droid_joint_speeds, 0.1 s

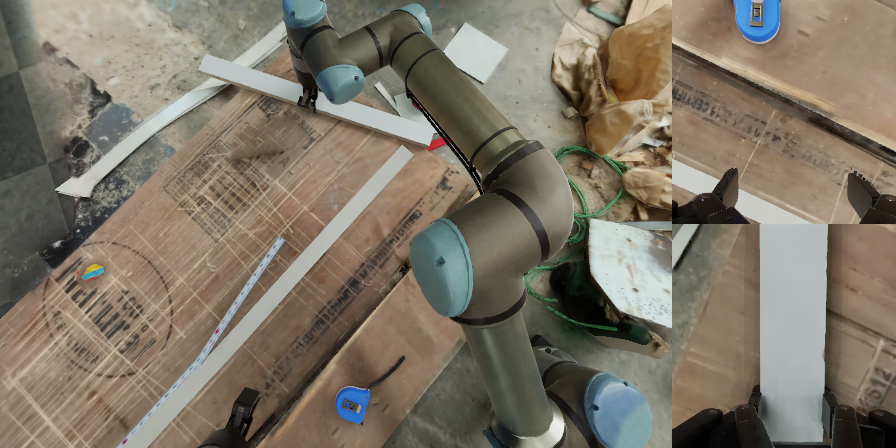R joints 74 -30 44 -104 -90 -41, 853 -314 13, 0 0 -100, -43 90 0, 48. L joints 79 -98 119 -112 -90 -39, 424 262 172, 0 0 -100, -47 88 0, 87. Camera 484 -23 842, 12 -12 -99, -70 -71 0

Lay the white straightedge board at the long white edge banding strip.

[0.00, -0.05, -0.06, 0.09, 0.00, 0.00, 0.91, 0.00, 0.00, 0.00, 0.00, 0.00, 0.00, 0.00]
